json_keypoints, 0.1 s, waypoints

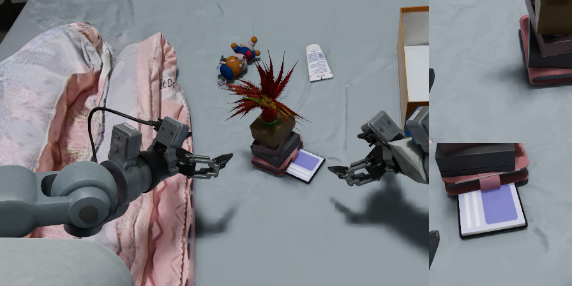R 548 -198 94, 51 65 -56, 79 -61 1, 91. L 537 46 149, 72 -42 -55, -52 -86 -2, 101. Camera -18 -202 850, 60 26 -76, 13 -96 -23
{"right": {"points": [486.1, -277.0, 160.4, 503.7, -164.3, 93.3, 591.7, -232.7, 94.1]}, "left": {"points": [450.5, 96.6, 214.7, 505.8, -5.9, 147.6, 568.7, 97.9, 150.5]}}

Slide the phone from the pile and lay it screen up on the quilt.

{"right": {"points": [507.3, -262.9, 126.6, 508.8, -151.8, 55.1, 603.7, -208.0, 55.0]}, "left": {"points": [430.7, 48.7, 122.8, 492.6, -55.7, 64.8, 552.6, 49.8, 66.0]}}
